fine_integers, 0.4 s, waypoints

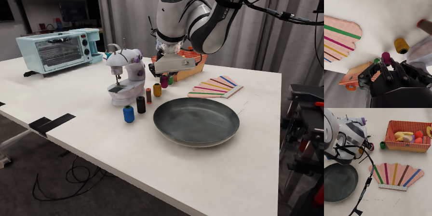R 677 -155 53, 28 -42 -87, 83 56 -1, 30. Camera 390 518 320, 36 -80 -49, -92 -39 -3
67733,-15483,5285,12423,23546,-3422,2969

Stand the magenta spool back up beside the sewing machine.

68775,-15677,4323,12458,23463,-3412,7
